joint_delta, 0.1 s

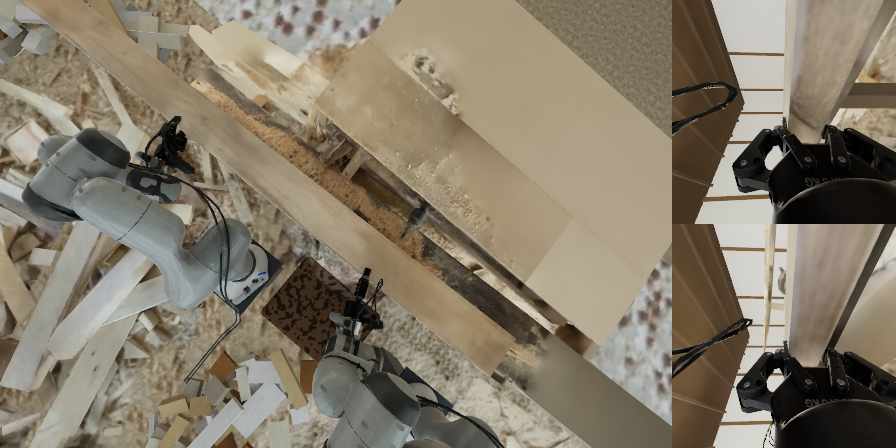R joints 91 44 0 -141 -110 90 95, 249 31 27, 94 35 -3, -2 -2 -100, 53. L joints 90 48 -1 -121 -110 96 80, 245 937 26, 94 35 -4, -3 -2 -100, 53. Camera 196 127 1094, 11 9 -99, 63 -78 0

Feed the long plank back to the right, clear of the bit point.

R505491499484507484508460 L505489494485502481507459
